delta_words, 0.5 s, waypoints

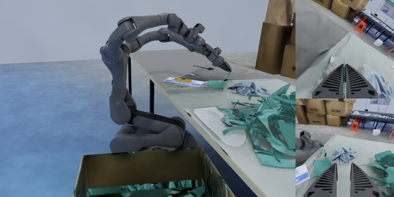R 421 301 1705, 77 55 32, 43 -7 -90, 41. L 663 507 2049, 79 60 15, 49 -46 -74, 3. Base. Camera 619, 0 34 94, 100 0 0

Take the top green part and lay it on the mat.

R right 0 tipaway 0 open 1 L right 1 down 4 near 1 tipaway 0 close 3 B500500500
